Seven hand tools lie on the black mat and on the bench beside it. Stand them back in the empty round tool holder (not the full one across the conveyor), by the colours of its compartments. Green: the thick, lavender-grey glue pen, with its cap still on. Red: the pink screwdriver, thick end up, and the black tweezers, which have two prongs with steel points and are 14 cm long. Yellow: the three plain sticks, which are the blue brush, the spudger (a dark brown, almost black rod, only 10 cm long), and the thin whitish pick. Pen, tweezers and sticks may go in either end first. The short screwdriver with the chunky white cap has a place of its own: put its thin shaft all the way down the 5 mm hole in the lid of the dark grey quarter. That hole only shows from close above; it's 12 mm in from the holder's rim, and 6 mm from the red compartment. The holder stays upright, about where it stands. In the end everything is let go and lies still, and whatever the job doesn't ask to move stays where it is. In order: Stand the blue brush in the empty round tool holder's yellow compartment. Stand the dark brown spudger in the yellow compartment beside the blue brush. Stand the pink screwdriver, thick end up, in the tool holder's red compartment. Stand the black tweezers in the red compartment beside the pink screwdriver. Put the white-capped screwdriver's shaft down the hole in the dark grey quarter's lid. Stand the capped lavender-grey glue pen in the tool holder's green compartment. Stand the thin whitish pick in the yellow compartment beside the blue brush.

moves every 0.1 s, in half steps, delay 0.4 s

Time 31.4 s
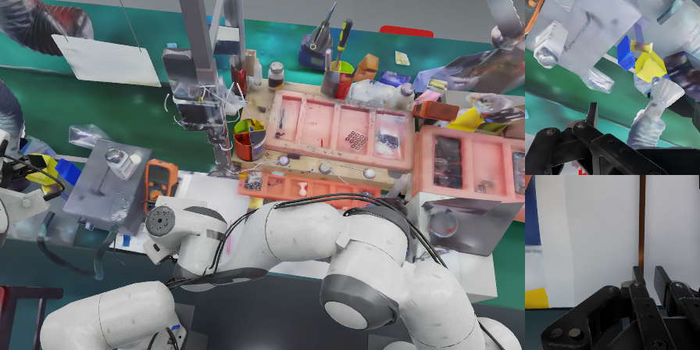C565 R445781319503599511599498486017e542657280 L368681331480589541411500455087e435648199

R490512503499496506500
R490510503499496506500
R490508503499496506500
R492504503501496504500
R492502503501496504500
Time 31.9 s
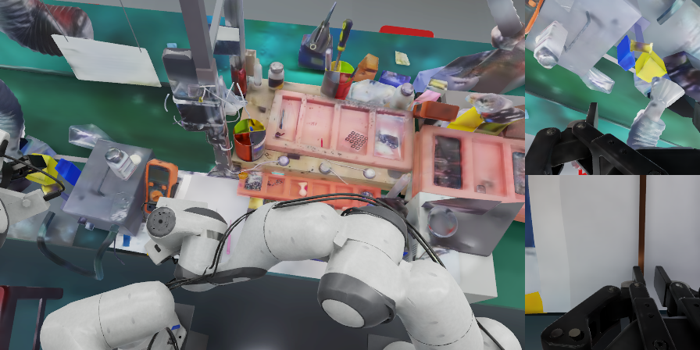C565 R446783319504599510599497486017e541658281 L368681331480589541411500455087e435648199

R492502501501496504500
R492502501499496504500
R494502501499496504500
R496502501
hold
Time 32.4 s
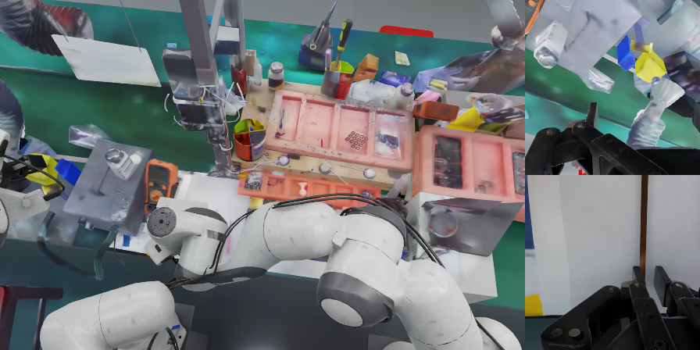C565 R446784319504599510599498486017e541659281 L368681331480589541411500455087e435648199

hold
hold
hold
hold
R502502498498500500483
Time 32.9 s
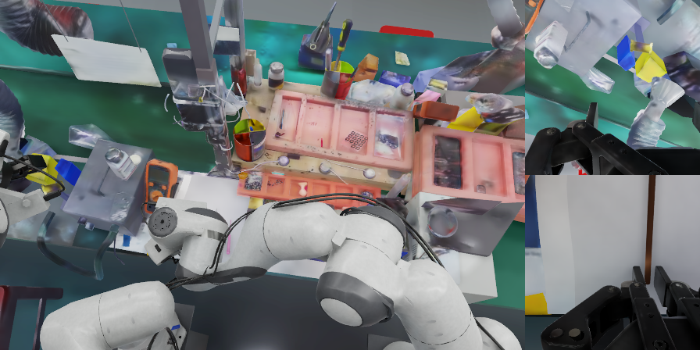C565 R444784320502599511599500488017e541659281 L368681331480589541411500455087e435648199

R502502498498500500483
R504502497498500500486
R504502497498500500495
R501502496498500500495
R501502496498500500495
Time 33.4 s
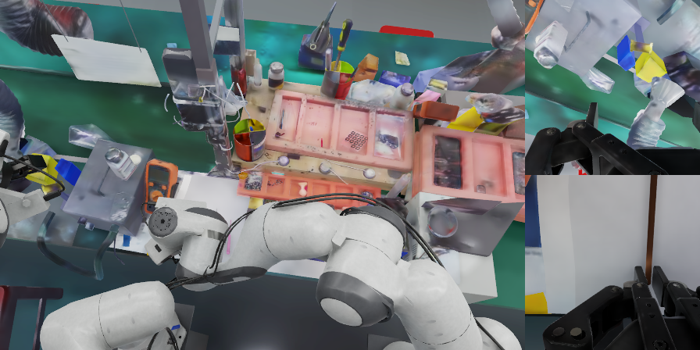C565 R444784320502599511599500488009e541659281 L368681331480589541411500455087e435648199

R509478495498504500495
R516454496496506501495
R548430499490516503495
R581406502487522506495
R618394505483530509495
R640388505483534509495
R613416499491526505495
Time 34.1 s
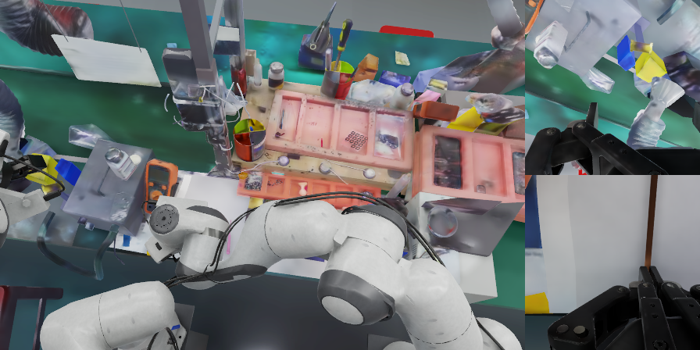C565 R444783320500600508599501486005e543658282 L368681331480589541411500455087e435648199

R617420495491526507495
R618420489487530510495
R627412497484536515495
R640404514484538515495
R638404532484540516495
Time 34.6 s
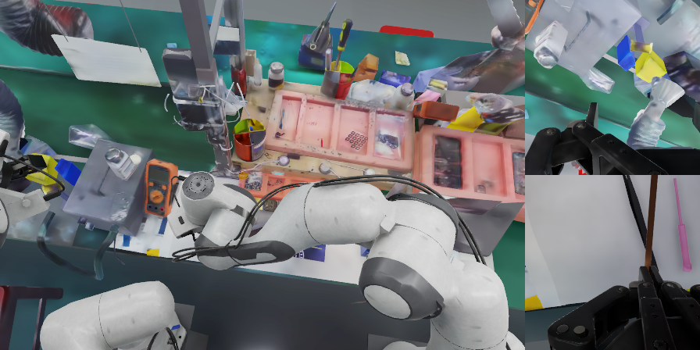C565 R461768323494600496595504468005e558644282 L368681331480589541411500455087e435648199

R630406543484540516495
R606418549486536516495
R584428550486530512495
R563438545486526512495
R542444548484522513495
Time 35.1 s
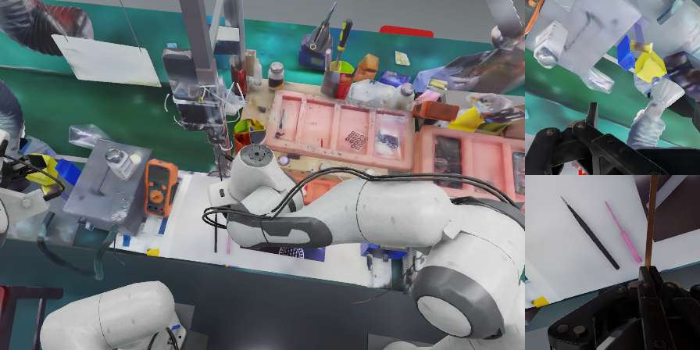C565 R481755327480597485583508445005e574632275 L368681331480589541411500455087e435648199

R529446558484522513495
R522444569482520515495
R510454553487514510495
R501458559486512512495
R493460564484514515495
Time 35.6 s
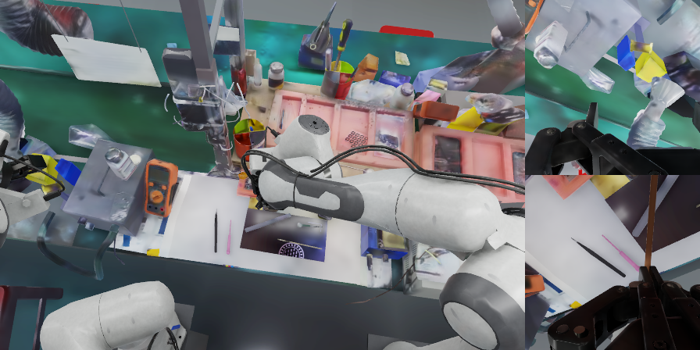C565 R496745340467593483568511427005e582627269 L368681331480589541411500455087e435648199

R493456576482516517495
R493462562484512515495
R490460566484512515495
R484458571482514515495
R482450580480518517495
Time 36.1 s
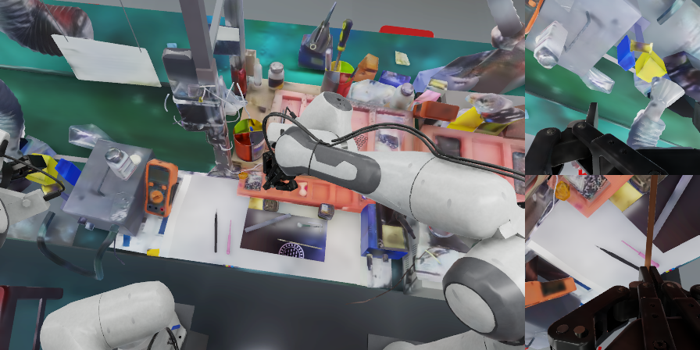C565 R500739352457589482557511419005e585628273 L368681331480589541411500455087e435648199

R483458563484514513495
R479458566482514513495
R476454568482516513495
R471448579480518515495
R477456562484514513495
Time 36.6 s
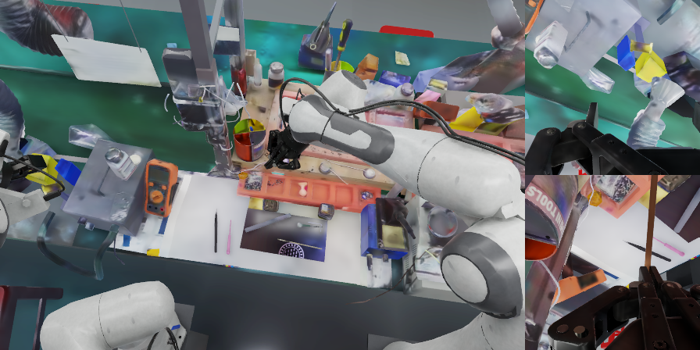C565 R501734366447583481547510412005e588633281 L368681331480589541411500455087e435648199

R475456564482514515495
R474456569482516515495
R471450577480518517495
R475458560484512513495
R476460556484510513495
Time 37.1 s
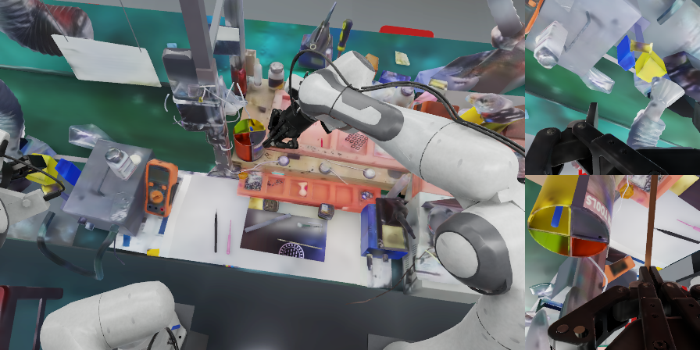C565 R499728379438576482537508407005e589638288 L368681331480589541411500455087e435648199

R475462552485510510495
R475462548485510510495
R474464542487508510495
R474470530489506508495
R475474524489504506495
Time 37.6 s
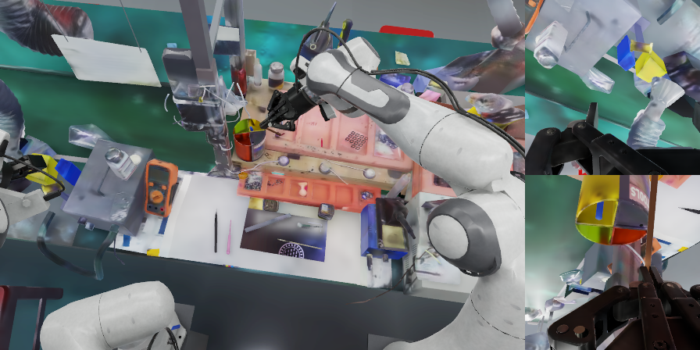C565 R497722391430569484527505404005e590645295 L368681331480589541411500455087e435648199

R476476518490502503495
R478478515490502503495
R480478513490502503495
R480480513490502503495
R481480511490502503495
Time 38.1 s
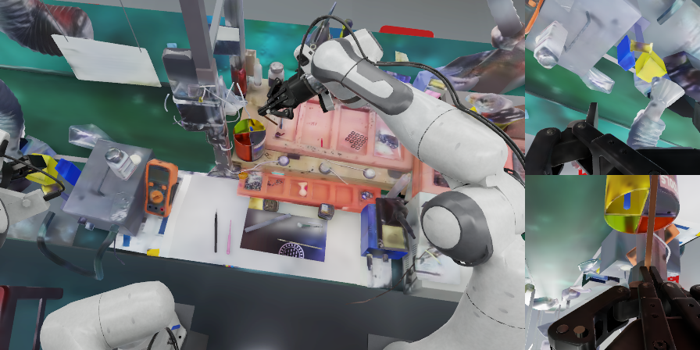C565 R495718399425564487520504402005e590649299 L368681331480589541411500455087e435648199

R481482509492502501495
R482484503492500501495
R483486496492498499495
R485486494494498499495
R487488492494498499495
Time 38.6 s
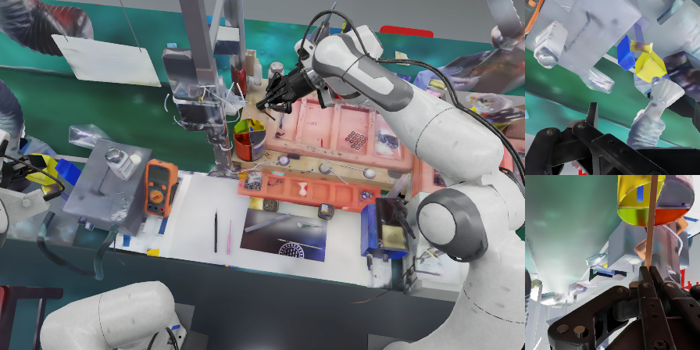C565 R494717403422562488518503402005e590652301 L368681331480589541411500455087e435648199

R487488492494498499495
R489490494494498499495
R493496497
hold
R504504501
